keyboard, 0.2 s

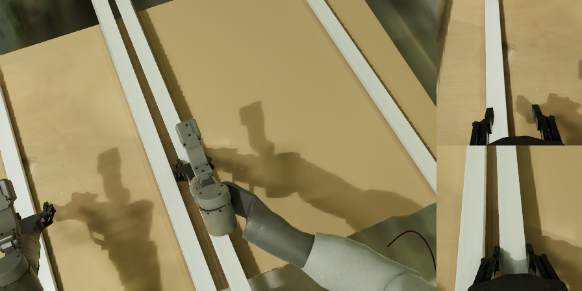R -69 960 380, -27 71 65, 93 0 38, 36. L -401 936 249, -27 70 66, 92 0 38, 57. Camera 1008, 0 92 40, 100 0 0

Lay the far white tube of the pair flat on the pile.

R> a1 x36 L> a7 f2 s3
